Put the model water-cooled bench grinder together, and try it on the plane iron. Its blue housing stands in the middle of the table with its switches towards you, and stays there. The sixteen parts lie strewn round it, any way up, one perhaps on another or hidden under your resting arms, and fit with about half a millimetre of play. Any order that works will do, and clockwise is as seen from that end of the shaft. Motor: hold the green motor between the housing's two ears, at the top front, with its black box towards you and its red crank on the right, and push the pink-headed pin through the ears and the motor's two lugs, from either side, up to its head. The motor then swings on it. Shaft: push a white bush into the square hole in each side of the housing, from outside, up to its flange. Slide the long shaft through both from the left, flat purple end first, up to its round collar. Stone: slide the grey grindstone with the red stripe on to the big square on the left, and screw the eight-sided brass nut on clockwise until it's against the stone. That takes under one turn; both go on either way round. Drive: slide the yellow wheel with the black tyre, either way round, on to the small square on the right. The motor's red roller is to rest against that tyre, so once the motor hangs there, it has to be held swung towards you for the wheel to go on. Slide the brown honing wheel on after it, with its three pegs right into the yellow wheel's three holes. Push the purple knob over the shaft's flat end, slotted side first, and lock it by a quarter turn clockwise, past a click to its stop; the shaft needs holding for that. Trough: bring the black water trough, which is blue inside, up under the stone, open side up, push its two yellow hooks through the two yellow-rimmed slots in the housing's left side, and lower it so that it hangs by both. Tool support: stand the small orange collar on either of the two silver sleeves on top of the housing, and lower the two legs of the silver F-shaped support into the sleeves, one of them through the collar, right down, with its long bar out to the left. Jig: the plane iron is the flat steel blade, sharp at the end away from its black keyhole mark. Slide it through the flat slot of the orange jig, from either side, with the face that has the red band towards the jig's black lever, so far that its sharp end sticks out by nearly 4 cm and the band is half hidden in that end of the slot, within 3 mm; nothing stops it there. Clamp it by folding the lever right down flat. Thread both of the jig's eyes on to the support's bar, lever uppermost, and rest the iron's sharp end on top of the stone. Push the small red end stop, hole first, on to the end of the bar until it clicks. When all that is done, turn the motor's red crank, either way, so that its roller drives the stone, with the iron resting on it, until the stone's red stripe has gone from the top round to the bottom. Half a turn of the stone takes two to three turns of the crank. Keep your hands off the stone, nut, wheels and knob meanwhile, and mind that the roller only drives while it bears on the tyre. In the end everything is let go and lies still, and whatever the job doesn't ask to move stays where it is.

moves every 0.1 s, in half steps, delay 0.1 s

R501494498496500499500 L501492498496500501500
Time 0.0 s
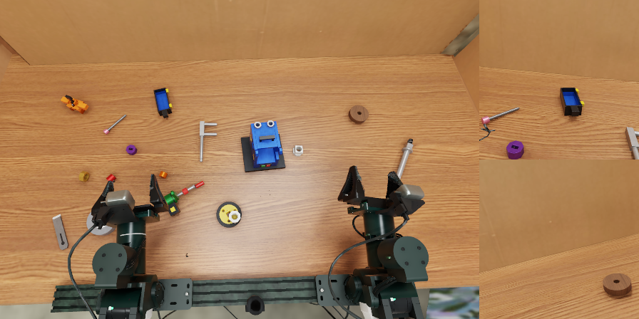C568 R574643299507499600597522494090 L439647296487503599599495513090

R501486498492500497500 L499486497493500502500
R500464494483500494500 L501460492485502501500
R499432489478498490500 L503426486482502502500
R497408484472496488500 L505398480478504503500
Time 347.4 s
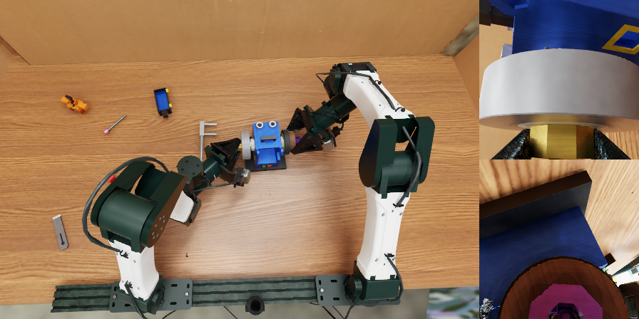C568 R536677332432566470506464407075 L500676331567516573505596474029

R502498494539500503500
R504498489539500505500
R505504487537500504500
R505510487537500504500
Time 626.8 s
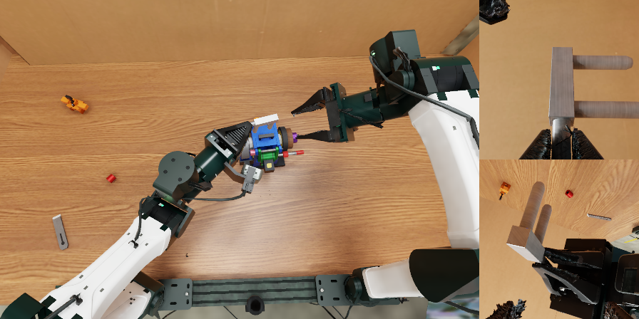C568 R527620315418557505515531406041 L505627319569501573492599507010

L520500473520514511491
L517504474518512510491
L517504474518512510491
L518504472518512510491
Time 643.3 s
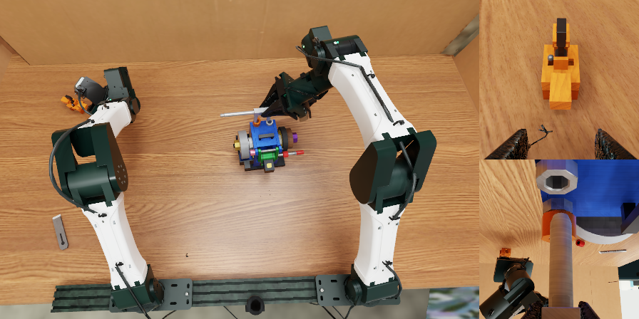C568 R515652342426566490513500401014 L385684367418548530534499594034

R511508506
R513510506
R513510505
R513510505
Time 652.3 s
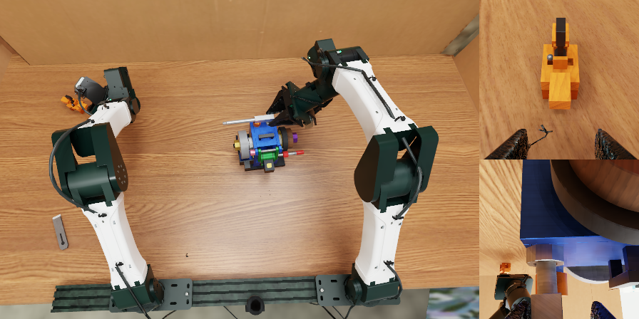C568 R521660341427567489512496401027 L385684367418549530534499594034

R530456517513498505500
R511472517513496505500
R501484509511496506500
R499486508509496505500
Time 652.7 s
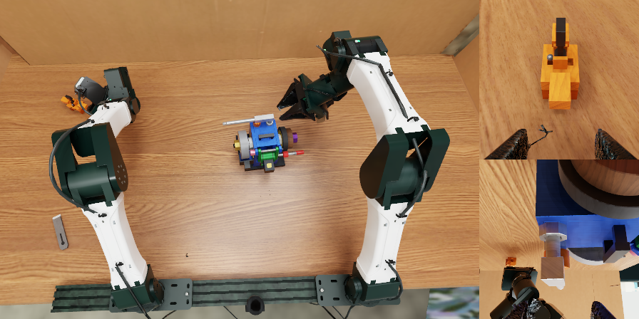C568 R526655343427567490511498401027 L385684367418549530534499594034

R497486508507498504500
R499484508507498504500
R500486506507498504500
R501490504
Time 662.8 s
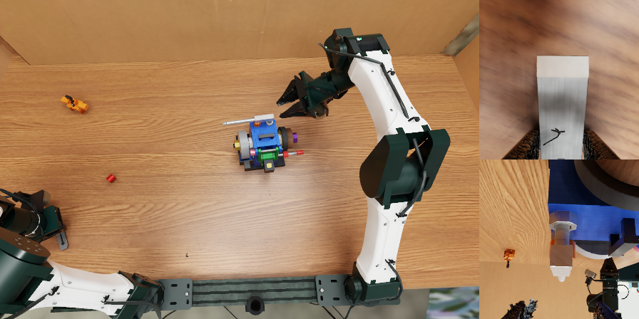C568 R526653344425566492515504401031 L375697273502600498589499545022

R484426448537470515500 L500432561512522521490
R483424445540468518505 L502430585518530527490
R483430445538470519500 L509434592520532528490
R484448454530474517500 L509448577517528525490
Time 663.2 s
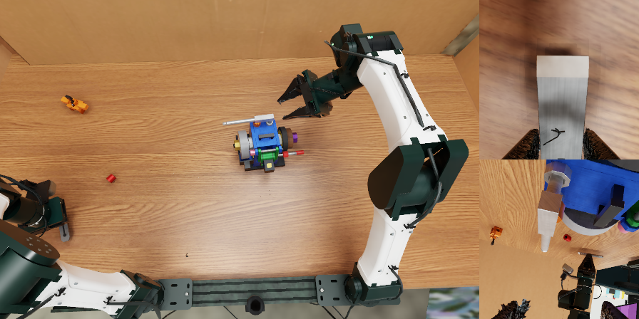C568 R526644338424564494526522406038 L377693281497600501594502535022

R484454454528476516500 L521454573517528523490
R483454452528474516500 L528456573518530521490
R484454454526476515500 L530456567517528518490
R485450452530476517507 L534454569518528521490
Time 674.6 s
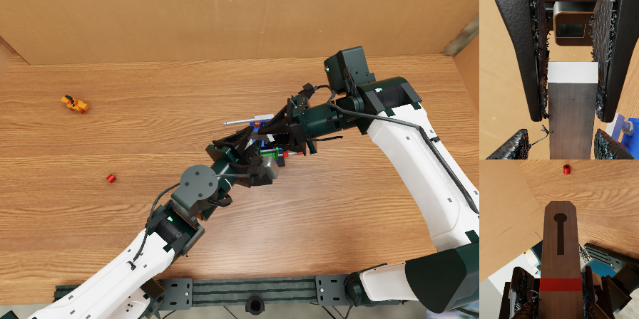C568 R511627312413549495546578457022 L508628314557510581546578458033

L495508490
L488506481
L482506473
L477508469
R505502504 L477512469
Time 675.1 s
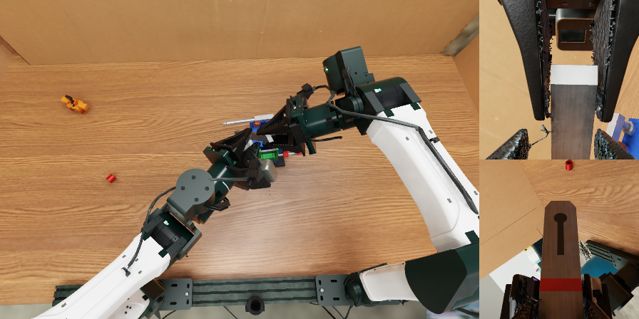C568 R510626311412548494545578457022 L507625312558508581547578459033

R503502503 L480530472492500506500
L483542475489500507500
L486540478491500508500
L488540481491500508500
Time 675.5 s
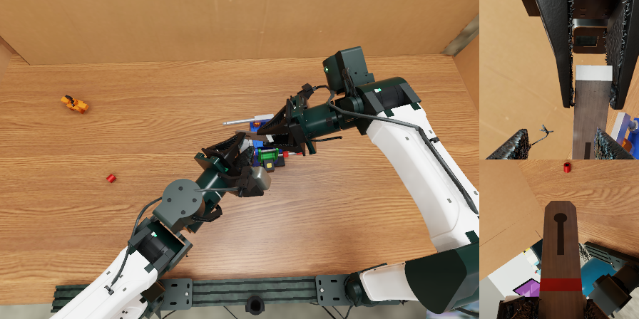C568 R511626311413548494546578457022 L504622308558506581548578460033

L489540483491500508500
L489542483491498508500
L489542483491498508500
L491542489491498508500
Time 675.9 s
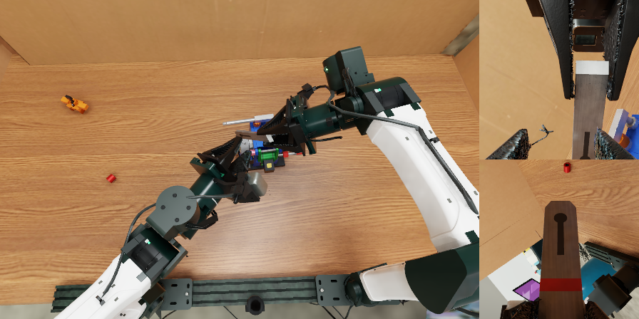C568 R511626311413548494546578457022 L502622305558505581548578461033

L496542494491500508500
L497544497491500508500
L499544497491500508500
L499544497489500507500
L499544497491500508500
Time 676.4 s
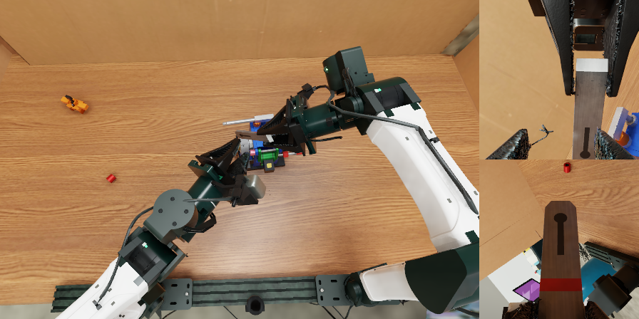C568 R511626311413548494546578457022 L501622304558506581548578461033

L499534497492500506500
L501520498
L500510500
L500504500
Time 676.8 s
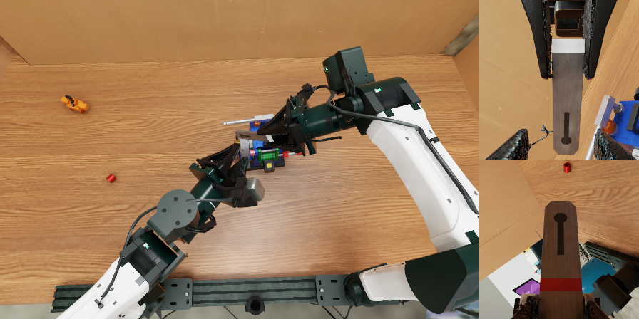C568 R511626311413548494546578457022 L501626304558510581546578458033

L500504500
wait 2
L497502509498496499500
L492502518496492499500
L483502538489484494500
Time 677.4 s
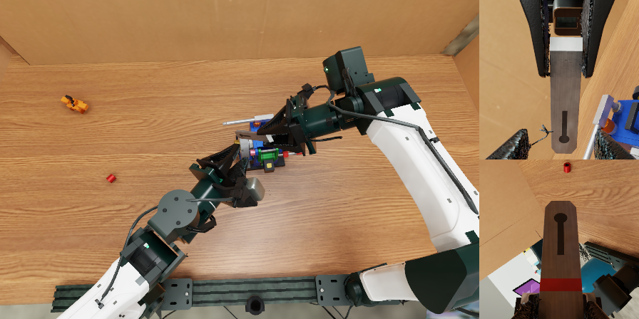C568 R511626311413548494546578457022 L501627304557510581546578457033

L477498554485478488500
L466488573482468483500
L461472584484462478500
L468468563492470480500
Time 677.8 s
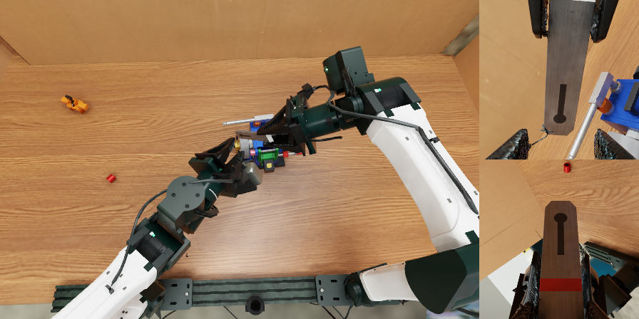C568 R511626311413548494546578457022 L498632312548519585552572454033

L463472564490470480500
L458476572488466479500
L466472562494472481500
L461476563495470479500
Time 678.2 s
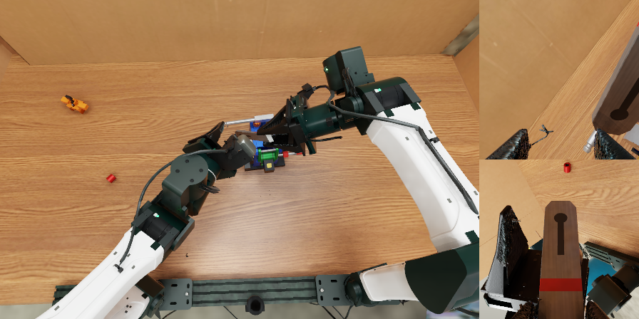C568 R511626311413548494546578457022 L493633320537524590563565457033

L455480569493466478500
L460478562494470481500
L455482563494468481500
L449484567495464479500
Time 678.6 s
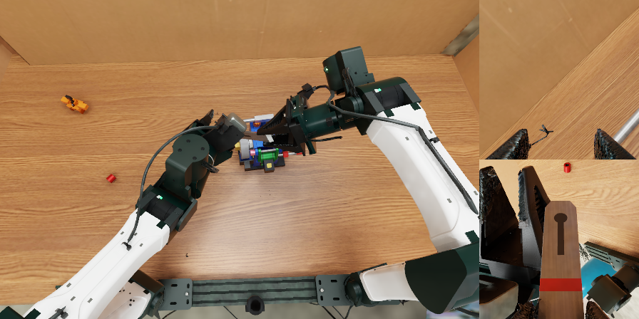C568 R511626311413548494546578457022 L487635330524529593574556464033

L456482561498470482500
L450486559498468482500
L444488563496464480500
L450486559498468482500
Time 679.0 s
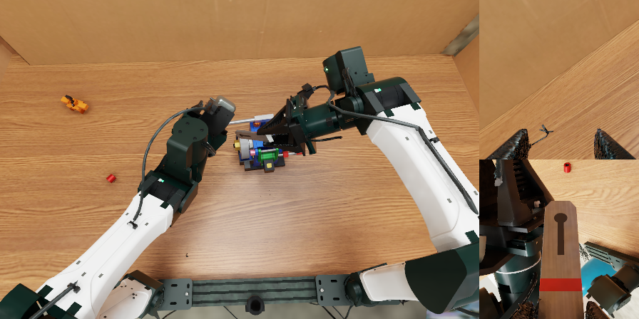C568 R511626311413548494546578457022 L480637338511533594583549473033

L444490559500466483500
L439492561500464481500
L444492557500468483500
L439498555500466483500
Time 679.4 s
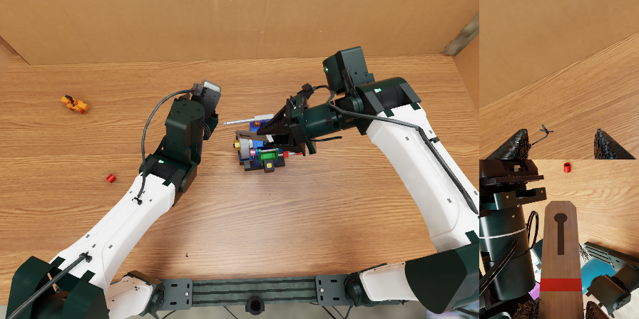C568 R511626311413548494546578457022 L472640346498537593590541486033

L434498558502464482500
L439494553503466484500
L434500549503464484500
L429502552503464484500
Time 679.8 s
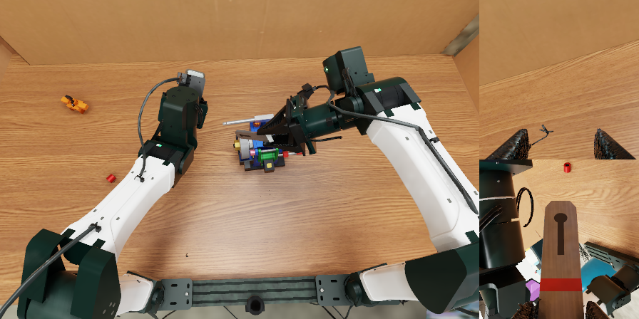C568 R511626311413548494546578457022 L464644353485541590594534500033

L433500549503466484500
L429506547503464484500
L427506547505462485500
L430504544506466487500
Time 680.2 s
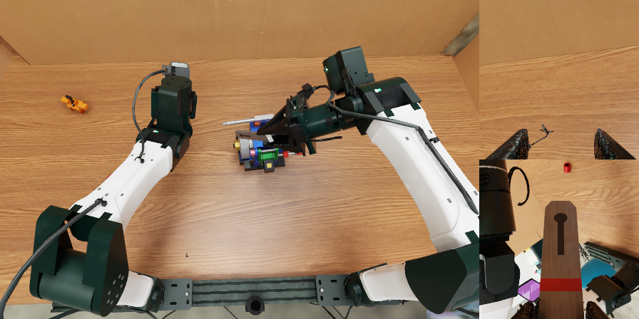C568 R511626311413548494546578457022 L454648358473544586595528515033

L425510540506464487500
L421512540506462487500
L424510537506464487500
L419514533506462487505
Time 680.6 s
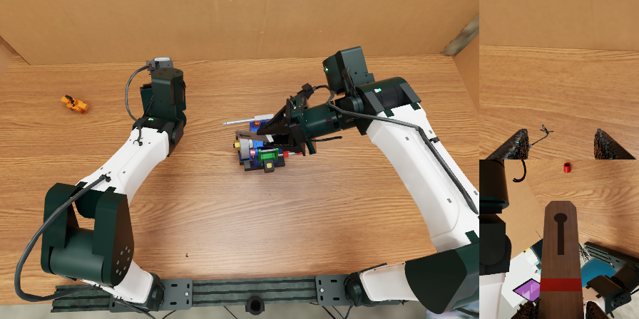C568 R511626311413548494546578457022 L444653363461546580592522532033

L417516533508462488505
L419514532510464491500
L417520526510462491500
L413522525510462491500
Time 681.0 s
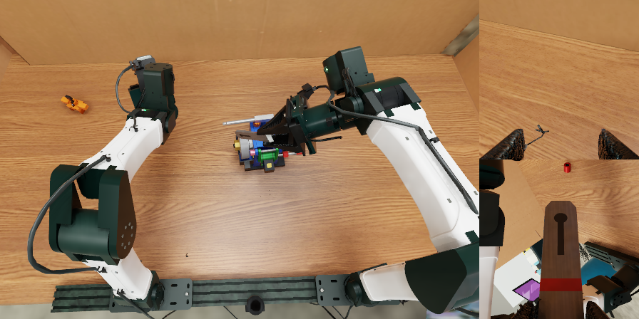C568 R511626311413548494546578457022 L433658367451548572586517548037

L416520524509462492500
L413522521509462492500
L411524518509462492500
L413524514511462493500
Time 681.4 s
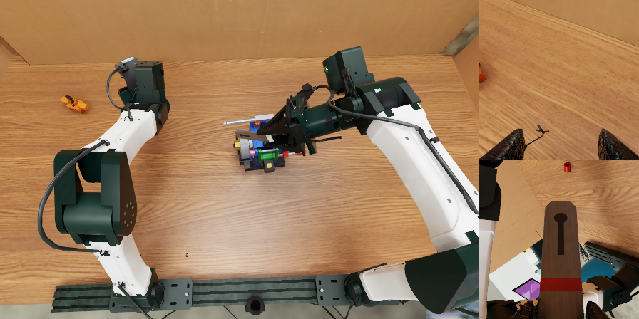C568 R511626311413548494546578457022 L421665369441550563577512562037

L410526509510462495500
L409528507512462496500
L411528507511462498500
L410532503510462497500
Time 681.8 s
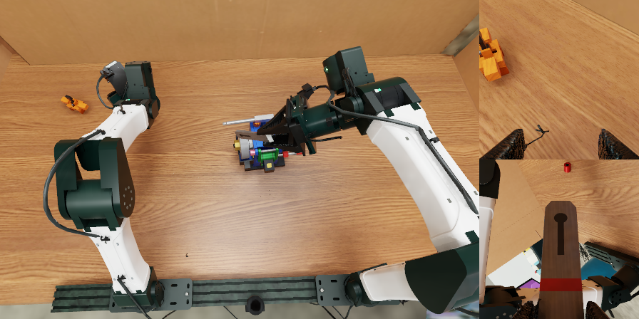C568 R511626311413548494546578457022 L410670370433551554567508574037

L411532499511462498500
L417530497511464498500
L433518498510472501500
L442514497508476501500
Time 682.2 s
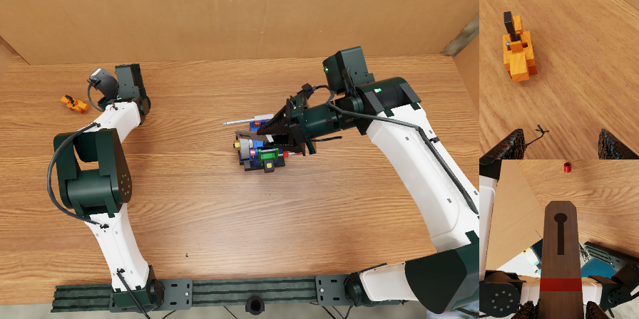C568 R511626311413548494546578457022 L398678368425552542551504586037

L449510500508478503500
L449510500508480503500
L452512498506482502500
L456510498506484502500
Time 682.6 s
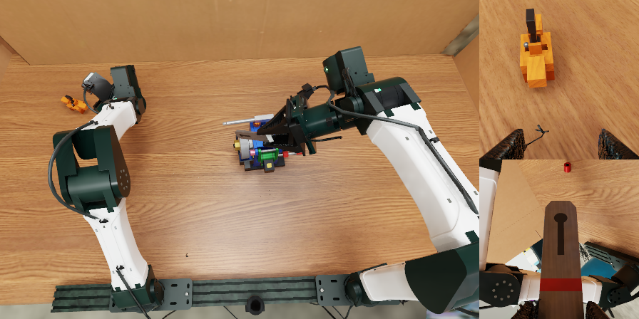C568 R511626311413548494546578457022 L392681368422551537544502590037

L462506500505486504500
L470500502503488503500
L470502502503490503500
L468502502503488503500
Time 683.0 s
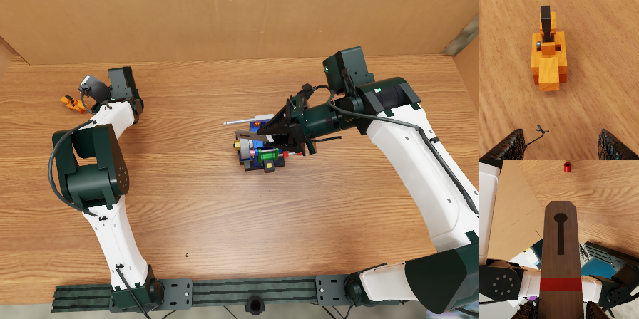C568 R511626311413548494546578457022 L390683367421551534540501592037

L464506500503488503500
L466504499503488503500
L470502500503492503500
L476498502503494503500
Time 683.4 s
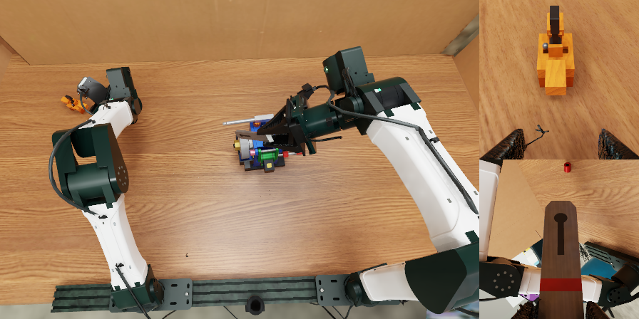C568 R511626311413548494546578457022 L388684366420551532537500593037

L478496503502494505500
L480498504502494505500
L480498504502494505500
L482498502
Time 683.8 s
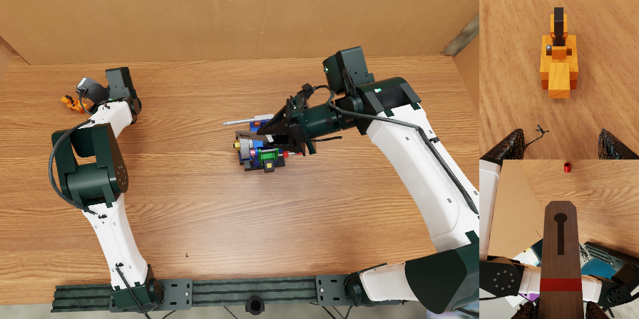C568 R511626311413548494546578457022 L387684366419551531536500593037

L489496502
L495494502
L499496504
hold
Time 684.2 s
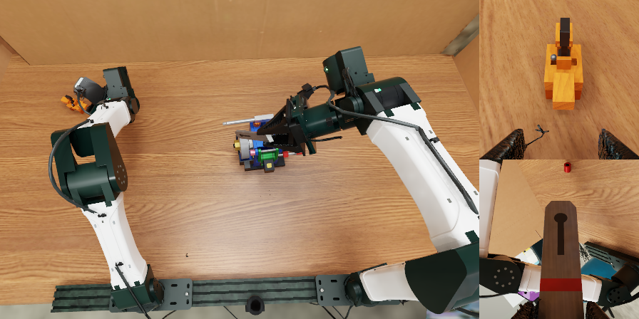C568 R511626311413548494546578457022 L385684366418549529533500594037

hold
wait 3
L490508505
L478516509
L467524510497502497500
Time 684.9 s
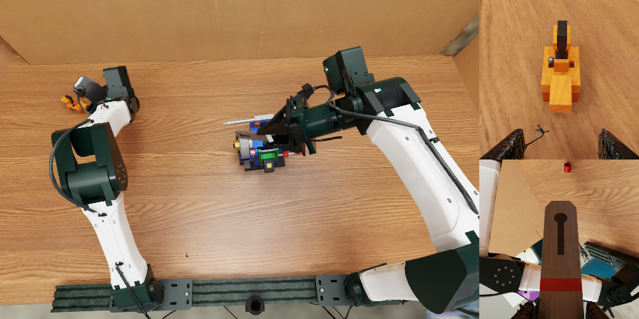C568 R511626311413548494546578457022 L384684367418548530533499594037

L465526509
L478518509
L485514512
L489514513
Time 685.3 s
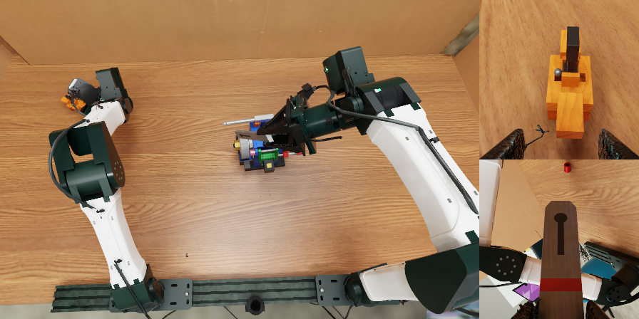C568 R511626311413548494546578457022 L378687368417549528532500595037

L487514513
L489512507
L491512508
L490510509
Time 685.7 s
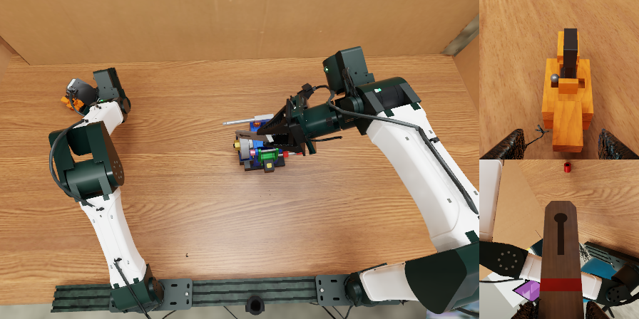C568 R511626311413548494546578457022 L376689369418549528532500595037

L490510511
L489512509
L491512508
L496508507
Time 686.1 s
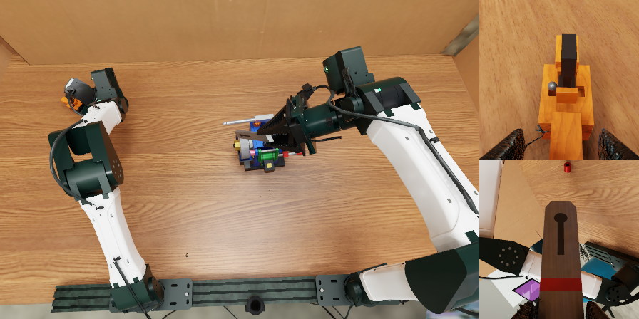C568 R511626311413548494546578457022 L374690370418549528532500595037

L500506506
L502504505
L502504505
L502504505
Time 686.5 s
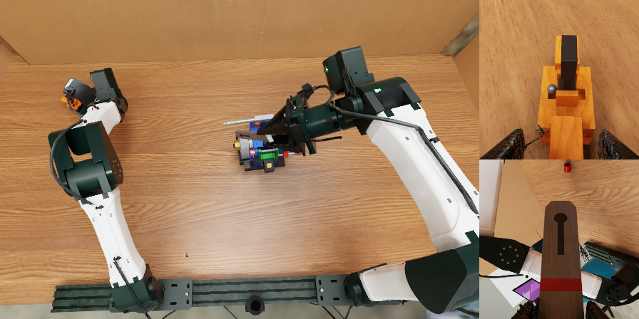C568 R511626311413548494546578457022 L373690370418549528532500595037

L503504503
hold
hold
hold
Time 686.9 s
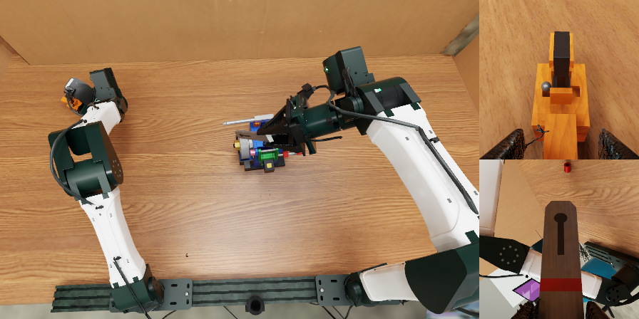C568 R511626311413548494546578457022 L374691371419550530534500594037

hold
L499500497499500502462
L499500497499498502462
L499502497500498500485
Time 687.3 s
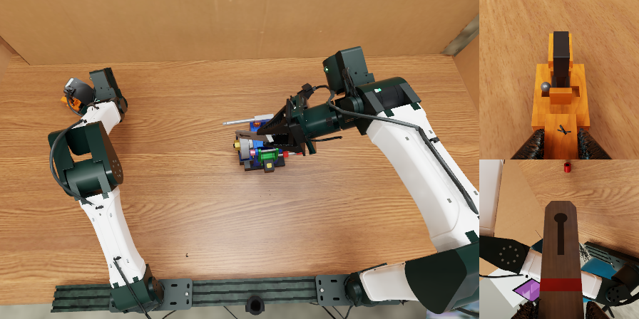C568 R511626311413548494546578457022 L373691371419550530534499594016

L499502496500498500485
L499500497500498500485
L499502497
L499500497
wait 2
R497504497503498497490 L501494498
R496506494506498496490 L501488498
R488516485515494488490 L508470503500502500490
R484526478522492480490 L514454507500506500490
R481532468533488473490 L530436512499516497490
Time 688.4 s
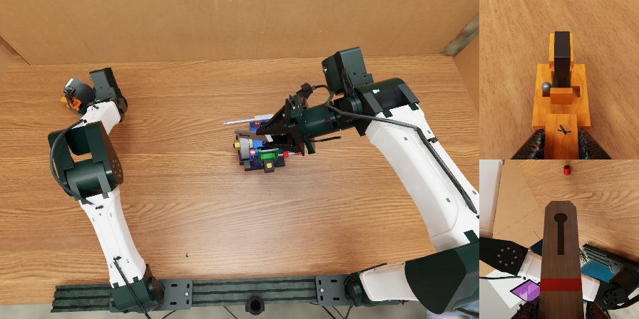C568 R510628311413550494548578460022 L373691371419550529534500594016

R483528464540486469490 L544416519498524495490
R486526466547486468490 L564404524496536492490
R490528469550488466490 L579396529497546490490
R494528475550490464490 L596396529497554490490
